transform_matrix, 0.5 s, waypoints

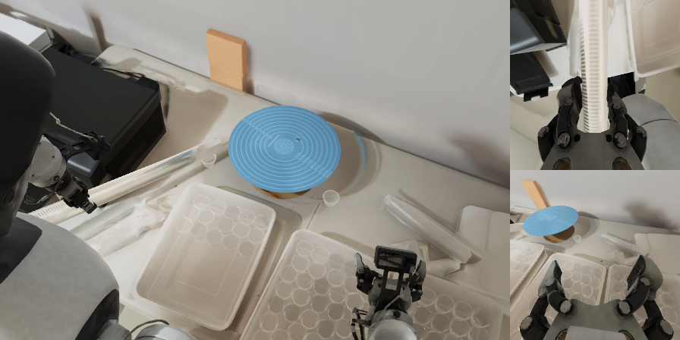R 439 -471 218, 94 24 -24, 24 -97 0, 120. L 294 174 217, 20 -7 -98, -29 -96 1, 40. Camera -66 -405 1108, 54 25 -81, 41 -91 0
right matrix: 0.238 0.242 0.941 0.439 0.057 -0.970 0.235 -0.471 0.970 -0.002 -0.245 0.218; gripper: 0.120
left matrix: 0.938 -0.286 0.197 0.294 -0.278 -0.958 -0.072 0.174 0.209 0.013 -0.978 0.217; gripper: 0.040

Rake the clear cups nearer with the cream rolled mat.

right matrix: 0.239 0.243 0.940 0.439 0.058 -0.970 0.236 -0.471 0.969 -0.002 -0.246 0.218
left matrix: 0.937 -0.292 0.190 0.288 -0.282 -0.956 -0.076 0.175 0.204 0.018 -0.979 0.273; gripper: 0.000
